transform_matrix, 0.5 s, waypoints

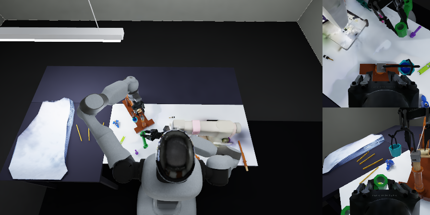R 324 191 182, 28 86 -42, 86 -42 -30, 33. L 466 207 203, -25 -18 -95, -55 83 -1, 38. Camera -170 42 1427, 50 1 -87, 1 -100 0
right matrix: 0.431 0.858 0.279 0.324 0.276 -0.420 0.865 0.191 0.859 -0.296 -0.417 0.182; gripper: 0.033
left matrix: -0.795 -0.554 -0.249 0.466 -0.524 0.833 -0.179 0.207 0.307 -0.012 -0.952 0.203; gripper: 0.038

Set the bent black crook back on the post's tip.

right matrix: 0.438 0.857 0.272 0.324 0.287 -0.420 0.861 0.191 0.852 -0.299 -0.430 0.182; gripper: 0.000
left matrix: -0.793 -0.551 -0.259 0.460 -0.526 0.834 -0.167 0.204 0.308 0.004 -0.951 0.188; gripper: 0.000
